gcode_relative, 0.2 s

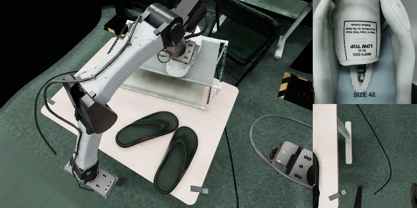R 275 -278 309, 45 -1 -89, -1 -100 0, 98. L 484 116 274, 54 3 -84, 9 -100 2, 78. Camera 66 -26 713, 41 23 -88, 49 -87 0

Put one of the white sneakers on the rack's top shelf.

T2 G91 G1 X-0.3 Y-0.8 Z-0.9 A0.1 B0.1 C0.2 S37.6
